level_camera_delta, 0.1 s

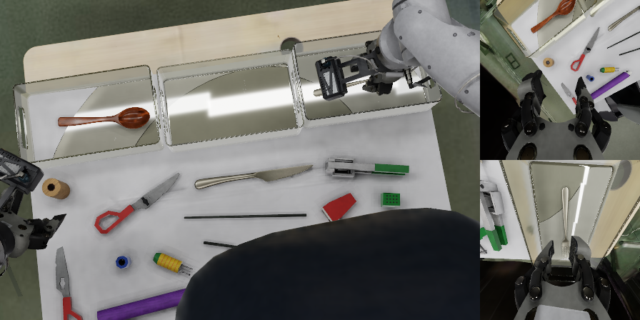R 234 1040 320, -14 99 -2, -21 -1 98, 30. L -318 925 66, 21 88 43, 90 0 -44, 60. Camera 1117, 0 99 16, 100 0 0

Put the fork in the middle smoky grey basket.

R496505503499498500499 L500500500500500500501
